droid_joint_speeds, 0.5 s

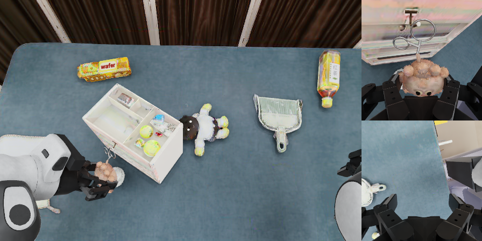R joints -8 -40 -4 -154 -4 112 49, 312 -327 288, -4 0 -100, -97 24 4, 85. L joints -26 -34 33 -173 -29 152 22, 344 192 169, 22 -50 -84, -64 -72 26, 60. Camera 220 -10 855, 38 3 -92, 6 -100 0

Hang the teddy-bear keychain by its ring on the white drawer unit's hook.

[0.00, 0.00, 0.00, 0.00, 0.00, 0.00, 0.00, 0.00, -0.10, 0.09, 0.05, 0.04, -0.12, 0.05, 0.09, 0.76]
